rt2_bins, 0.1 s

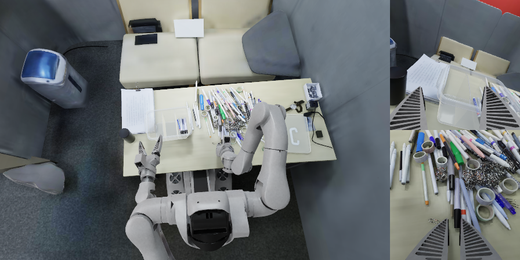R 348 -151 39, 49 -4 -87, -9 -100 0, 23. L 354 272 207, 93 3 -37, 15 -94 31, 119. Camera 33 34 1272, 32 -1 -95, -6 -100 -1

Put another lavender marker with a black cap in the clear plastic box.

0 129 128 126 128 128 128 206 128 128 128 128 128 128 2
